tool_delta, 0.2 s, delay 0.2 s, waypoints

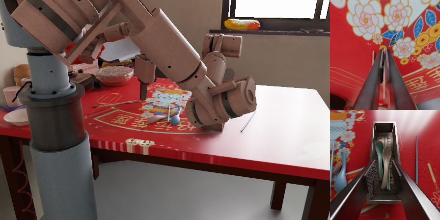R 194 396 1047, 21 77 61, 95 -1 -32, 30. L -100 458 1255, -8 100 -2, 43 2 -90, 3. Camera 493, 0 38 92, 100 0 0

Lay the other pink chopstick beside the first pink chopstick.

R498499501500500500501 L490494503501499509497
